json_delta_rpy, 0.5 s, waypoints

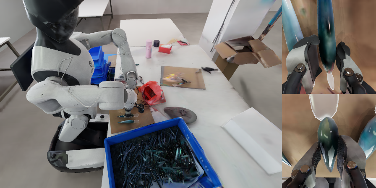R 311 -67 26, -9 9 -99, -2 -100 -9, 22. L 313 78 25, -19 -12 -97, 6 99 -13, 21. Camera 378 -634 885, 5 68 -73, 100 -7 0

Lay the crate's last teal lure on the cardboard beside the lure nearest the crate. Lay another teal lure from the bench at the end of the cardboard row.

{"right": {"position": {"x": -1.2, "y": -0.6, "z": -5.3}, "rotation": {"roll": 0.0, "pitch": 0.1, "yaw": 0.2}, "grip": 0.00}, "left": {"position": {"x": 0.4, "y": 1.0, "z": -5.4}, "rotation": {"roll": 0.1, "pitch": 0.0, "yaw": -0.2}, "grip": 0.00}}
